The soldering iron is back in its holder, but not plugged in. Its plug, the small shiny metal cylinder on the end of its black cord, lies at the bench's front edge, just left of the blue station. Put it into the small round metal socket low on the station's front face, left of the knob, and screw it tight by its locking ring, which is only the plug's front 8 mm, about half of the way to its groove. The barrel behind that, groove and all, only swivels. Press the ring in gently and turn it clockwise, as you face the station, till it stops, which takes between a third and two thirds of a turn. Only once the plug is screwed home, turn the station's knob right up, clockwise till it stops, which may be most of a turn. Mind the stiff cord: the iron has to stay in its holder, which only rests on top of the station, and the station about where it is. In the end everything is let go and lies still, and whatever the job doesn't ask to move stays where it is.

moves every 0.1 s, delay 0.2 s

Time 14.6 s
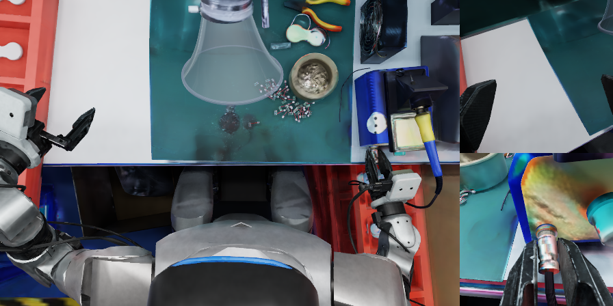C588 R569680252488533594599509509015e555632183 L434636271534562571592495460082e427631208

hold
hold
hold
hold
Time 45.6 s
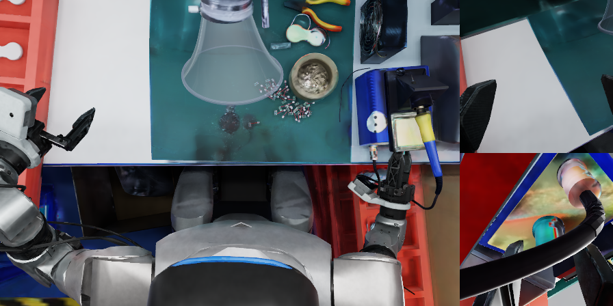C588 R580672253507487599438422494037e554640196 L434636271534562571592495460082e427631208

R498500500
hold
hold
hold
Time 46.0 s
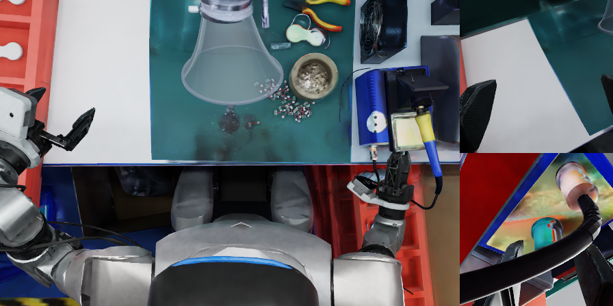C588 R580672253506486599437423493037e554640196 L434636271534562571592495460082e427631208

hold
hold
R499500500500500500480
R498501500500500500480
R498501500499500508489
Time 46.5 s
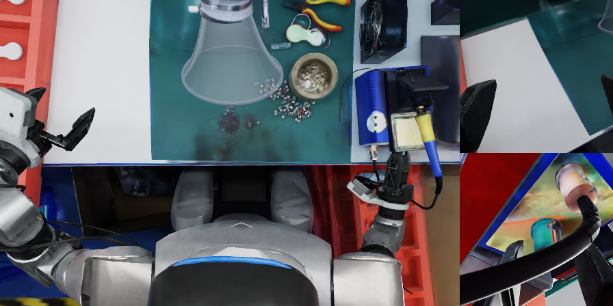C588 R579672253506486599437423493029e553640196 L434636271534562571592495460082e427631208

R499501500499500516494
R498501500499499523494
R498501500499499525494
R498501500499499526504
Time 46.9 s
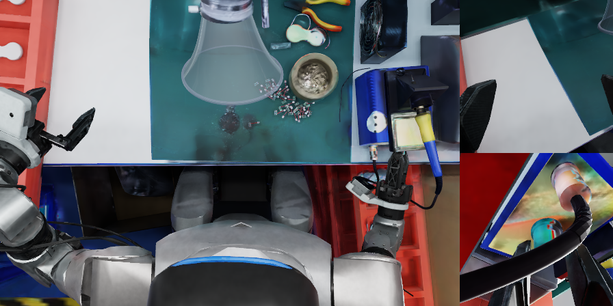C588 R580672253508488599447415494024e554639194 L434636271534562571592495460082e427631208

R498501500498499526500
R498501500498499526500
R498501500498499526500
R498500500499499526500
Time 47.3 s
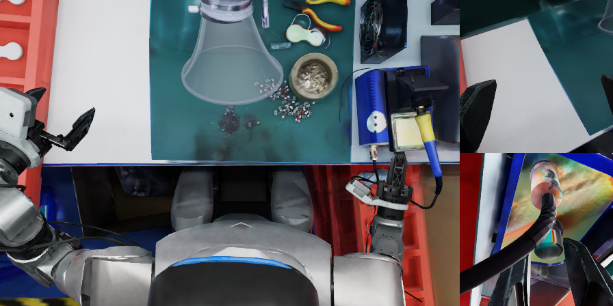C588 R580673253511494599474404497024e555637190 L434636271534562571592495460082e427631208

R497500500499499526500
R498500500499499526500
R498500500499499526500e510492497
R497500500499499526500e510492498
